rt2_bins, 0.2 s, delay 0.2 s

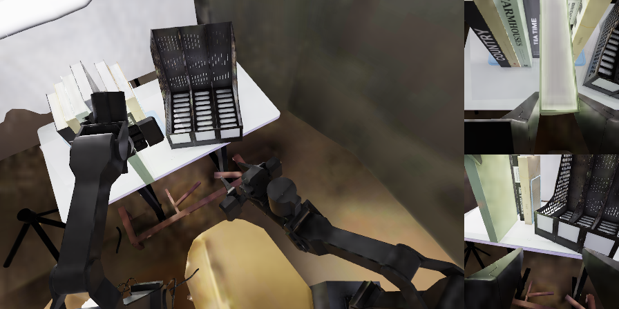R 306 65 163, 70 67 -25, 69 -72 -1, 56. L 351 334 232, 53 33 -78, 52 -85 0, 26. Camera 1 49 798, 49 3 -87, 1 -100 -2

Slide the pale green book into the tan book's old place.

0 128 128 128 128 128 128 89 133 130 128 128 128 128 255
